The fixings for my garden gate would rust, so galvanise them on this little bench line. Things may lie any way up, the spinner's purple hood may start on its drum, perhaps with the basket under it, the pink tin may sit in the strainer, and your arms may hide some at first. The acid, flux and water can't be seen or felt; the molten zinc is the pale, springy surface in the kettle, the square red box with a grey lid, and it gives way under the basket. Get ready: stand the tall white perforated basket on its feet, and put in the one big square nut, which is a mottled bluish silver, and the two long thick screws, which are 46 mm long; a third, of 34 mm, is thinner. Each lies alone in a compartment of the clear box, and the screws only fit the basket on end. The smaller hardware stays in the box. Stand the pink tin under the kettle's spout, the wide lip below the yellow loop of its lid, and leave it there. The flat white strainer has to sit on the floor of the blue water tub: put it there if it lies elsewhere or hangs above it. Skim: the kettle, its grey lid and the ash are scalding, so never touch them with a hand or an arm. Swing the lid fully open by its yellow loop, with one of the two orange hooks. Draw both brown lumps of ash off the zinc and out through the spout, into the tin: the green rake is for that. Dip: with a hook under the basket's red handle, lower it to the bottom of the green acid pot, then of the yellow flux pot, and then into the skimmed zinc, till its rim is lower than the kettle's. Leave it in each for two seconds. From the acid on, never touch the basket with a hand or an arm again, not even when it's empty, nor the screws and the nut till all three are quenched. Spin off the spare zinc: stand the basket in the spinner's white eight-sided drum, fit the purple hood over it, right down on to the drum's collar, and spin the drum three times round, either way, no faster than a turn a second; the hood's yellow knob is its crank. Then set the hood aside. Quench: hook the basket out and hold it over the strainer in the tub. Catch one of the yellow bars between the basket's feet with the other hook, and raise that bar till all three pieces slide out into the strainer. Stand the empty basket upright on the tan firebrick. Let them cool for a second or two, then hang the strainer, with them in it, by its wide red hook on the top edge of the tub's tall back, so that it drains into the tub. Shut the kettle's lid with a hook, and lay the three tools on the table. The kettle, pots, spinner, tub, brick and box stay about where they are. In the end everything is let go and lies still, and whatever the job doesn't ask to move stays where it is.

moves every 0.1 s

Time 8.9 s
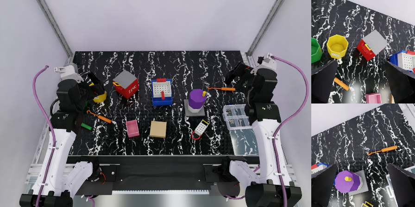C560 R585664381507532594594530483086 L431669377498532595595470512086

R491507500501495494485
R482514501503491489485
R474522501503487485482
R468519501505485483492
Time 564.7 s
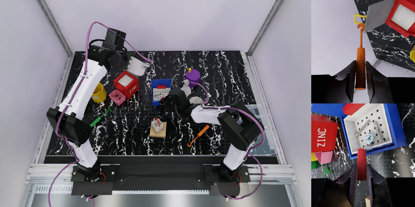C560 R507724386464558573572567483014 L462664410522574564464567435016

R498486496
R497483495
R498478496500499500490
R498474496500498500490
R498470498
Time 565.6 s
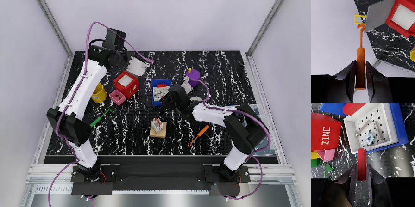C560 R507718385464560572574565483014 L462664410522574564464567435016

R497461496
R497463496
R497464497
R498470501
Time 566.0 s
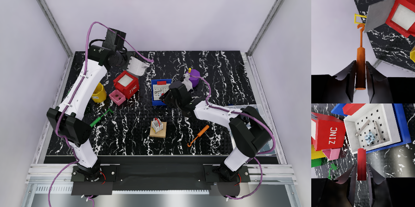C560 R507712385464559572574565483014 L462664410522574564464567435016

R498476504500499501490
R498480504
R498481504
R499483503500499502490
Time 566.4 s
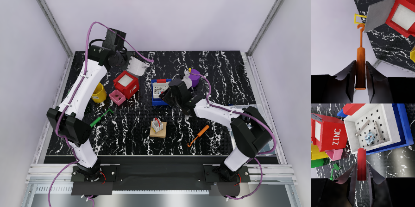C560 R506709386464559572574565483014 L462664410522574564464567435016

R499485501
R498486501
R498486501
R498485501
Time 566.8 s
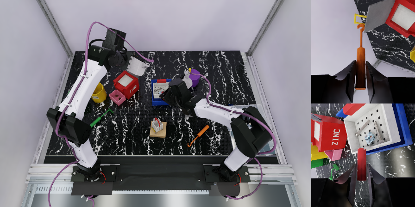C560 R507710386465560572574565483014 L462664410522574564464567435016

R497485501501499503490
R497486501501499503490
R498488500
R498489500
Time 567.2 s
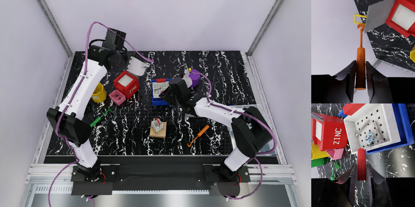C560 R506708386463560571574565483014 L462664410522574564464567435016

R499491500
R500493500
R500497500
hold
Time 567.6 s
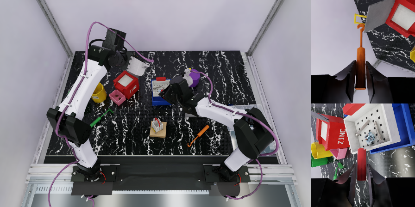C560 R506705386462558572573567484014 L462664410522574564464567435016

R500502500
R500502500
R500502500
R500502500
R500502500
R500502500
R500502500
R500502500
R500502500
R500502500
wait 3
R500502503
R500503506500501500490
R500503507
R499503508
R499505508499501499490
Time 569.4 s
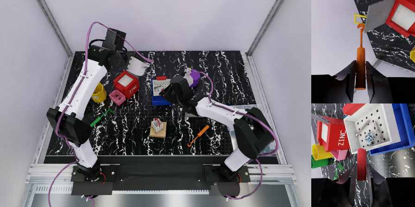C560 R507706387463558573573567484014 L462664410522574564464567435016

R498505508
R498503506
R498501504
R498501503
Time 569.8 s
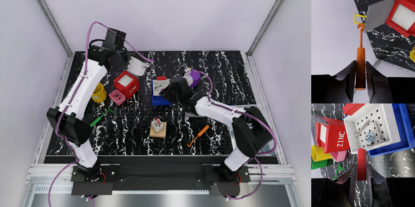C560 R507706388463558572573567483014 L462664410522574564464567435016

R498501503
R498501503
R498501502
R499502501
R500502501
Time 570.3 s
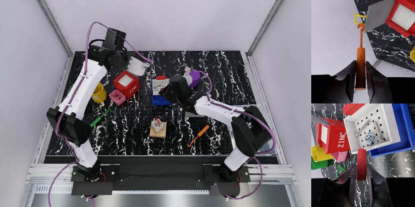C560 R506706389463558572573567483014 L462664410522574564464567435016

R500502500
R501502500
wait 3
R501504500
R501508500498501499490
